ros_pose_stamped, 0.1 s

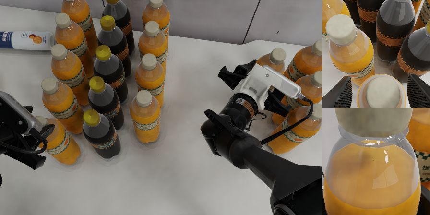R 465 -210 160, 83 -43 -35, -46 -89 2, 64. L 253 228 246, 61 -35 -71, -50 -87 0, 51. Camera 80 -32 865, 35 6 -93, 15 -99 0
right_pose: {position: {x: 0.4654, y: -0.2096, z: 0.1597}, orientation: {x: 0.800, y: -0.189, z: 0.552, w: 0.140}}
right_gripper: {position: 0.0644}
left_pose: {position: {x: 0.2527, y: 0.2284, z: 0.2464}, orientation: {x: 0.894, y: -0.238, z: 0.367, w: 0.095}}
left_gripper: {position: 0.0506}

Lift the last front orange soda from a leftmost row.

right_pose: {position: {x: 0.4643, y: -0.2057, z: 0.1631}, orientation: {x: 0.803, y: -0.186, z: 0.550, w: 0.133}}
right_gripper: {position: 0.0501}
left_pose: {position: {x: 0.2489, y: 0.2274, z: 0.2446}, orientation: {x: 0.897, y: -0.242, z: 0.358, w: 0.094}}
left_gripper: {position: 0.0517}
